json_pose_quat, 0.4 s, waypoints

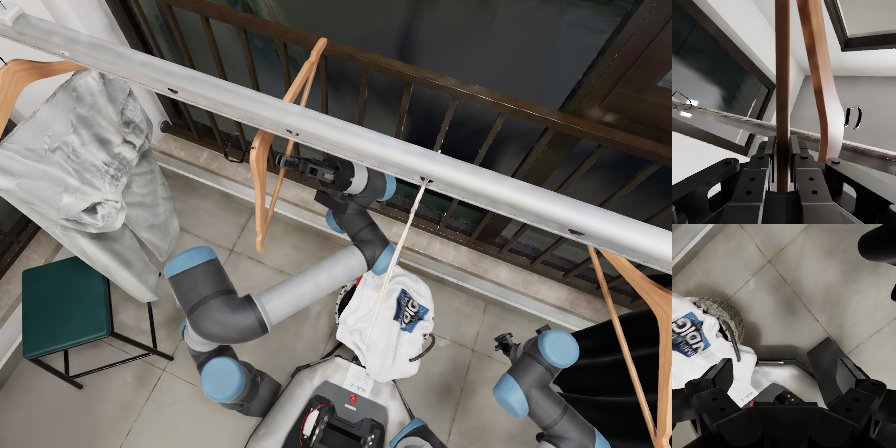R 331 -352 758, 1 -1 -100, -65 -76 0, 85. L 420 290 1209, -47 60 64, -35 -80 49, 11. Camera 17 11 1942, 39 17 -91, 40 -92 0
{"right": {"position": [0.331, -0.352, 0.758], "rotation": [0.002, 0.939, -0.344, 0.005], "gripper": 0.085}, "left": {"position": [0.420, 0.290, 1.209], "rotation": [0.094, -0.293, 0.305, 0.901], "gripper": 0.011}}

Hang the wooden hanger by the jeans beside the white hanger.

{"left": {"position": [0.440, 0.221, 1.208], "gripper": 0.000}}
